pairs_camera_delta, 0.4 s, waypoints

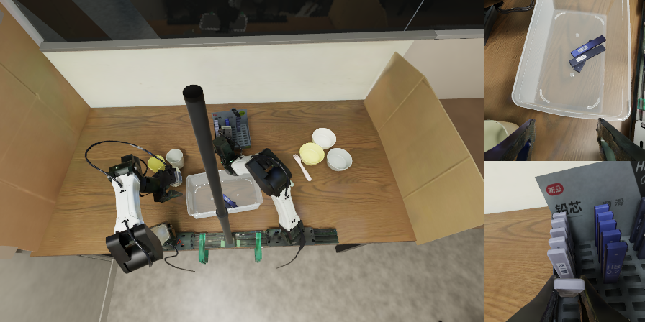R -103 -118 1099, -23 -62 75, 96 -4 26, 18. L -250 107 884, 63 18 75, 31 83 -46, 53. Camera 1007, 0 -48 -88

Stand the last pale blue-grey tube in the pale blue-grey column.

R: position x=+5 y=+2 z=+0 rotation rx=+1.2 ry=+4.7 rz=-3.0 grip=-14 | L: grip=+1
